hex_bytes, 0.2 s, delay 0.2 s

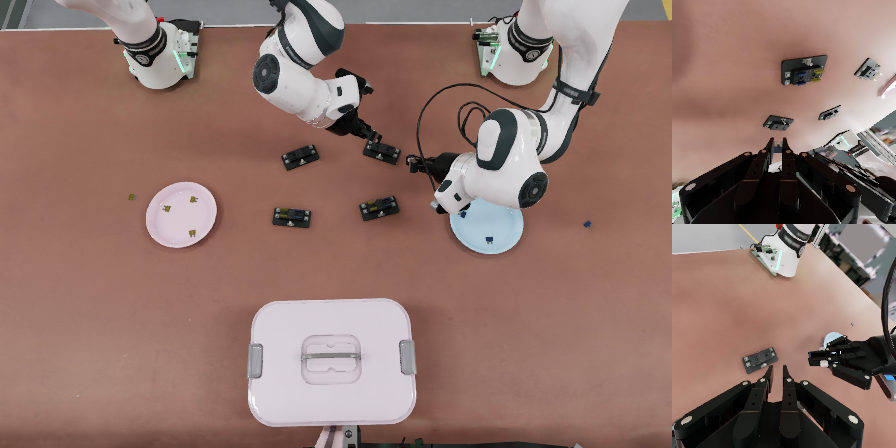R 71 888 554, 60 79 12, 62 -37 -69, 18. L 169 922 504, -47 69 55, -88 -39 -27, 16. Camera 1034, -2 94 35, 100 2 0

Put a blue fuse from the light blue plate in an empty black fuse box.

800800800800800800CC37C886F8AE7CE7586B5FF4
